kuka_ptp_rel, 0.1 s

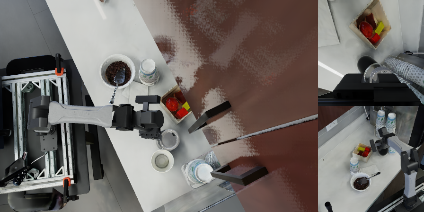R joints -8 109 92 -43 2 -86, 464 -116 139, 49 -10 -87, 84 -20 50, 6. Camera 444 -199 1246, 3 19 -98, 99 -12 1

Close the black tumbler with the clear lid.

PTP_REL {A1 -0.06, A2 -0.12, A3 -0.23, A4 -0.26, A5 -0.15, A6 -0.30}
GRIP(0.0)
